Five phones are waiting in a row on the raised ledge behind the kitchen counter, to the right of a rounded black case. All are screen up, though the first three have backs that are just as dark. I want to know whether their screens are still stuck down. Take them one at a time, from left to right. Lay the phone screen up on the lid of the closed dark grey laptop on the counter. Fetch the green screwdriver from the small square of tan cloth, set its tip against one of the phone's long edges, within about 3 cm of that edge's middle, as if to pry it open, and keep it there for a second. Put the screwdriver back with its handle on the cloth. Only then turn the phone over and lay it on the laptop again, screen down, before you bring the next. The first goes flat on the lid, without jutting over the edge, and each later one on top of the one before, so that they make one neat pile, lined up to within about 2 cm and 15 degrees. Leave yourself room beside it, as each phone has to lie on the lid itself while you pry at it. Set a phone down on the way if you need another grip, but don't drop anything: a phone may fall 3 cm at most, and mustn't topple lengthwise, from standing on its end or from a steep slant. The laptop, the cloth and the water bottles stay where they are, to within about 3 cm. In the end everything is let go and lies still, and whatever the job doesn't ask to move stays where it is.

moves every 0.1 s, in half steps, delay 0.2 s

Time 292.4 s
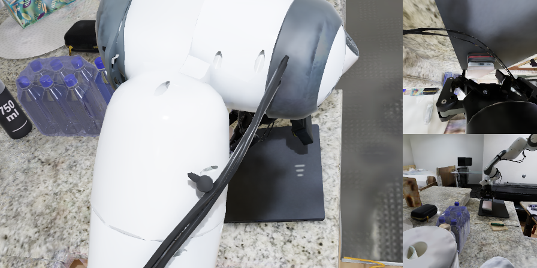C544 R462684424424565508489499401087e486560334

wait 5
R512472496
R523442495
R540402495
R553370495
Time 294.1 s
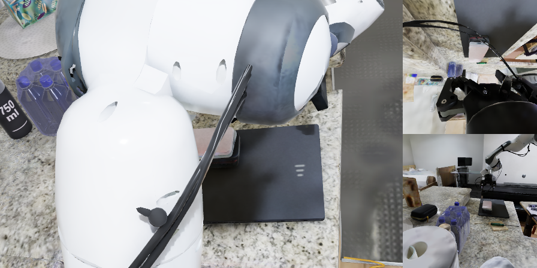C544 R470660424423563510488500401087e482552325

R503508492
R503506497
R503504499
hold
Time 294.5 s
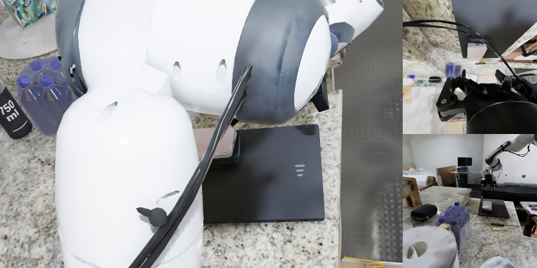C544 R471661422424564508489499401087e482552325

hold
hold
hold
hold
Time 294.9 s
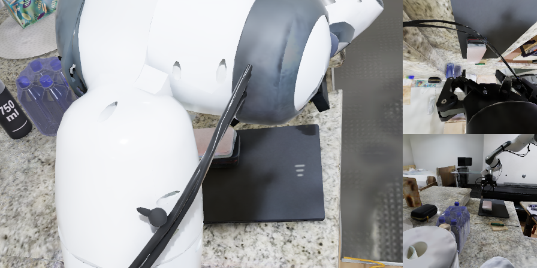C544 R471661422424564508489499401087e482552325

hold
hold
hold
hold
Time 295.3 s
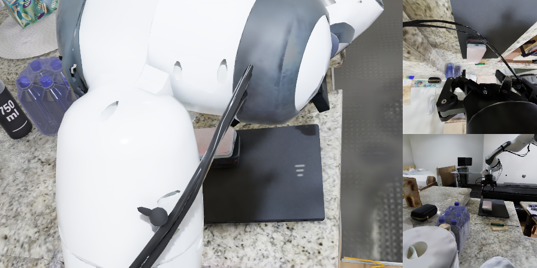C544 R471661422424564508489499401087e482552325

hold
hold
hold
hold
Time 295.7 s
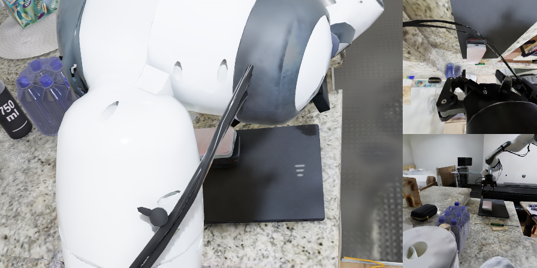C544 R471661422424564508489499401087e482552325

done
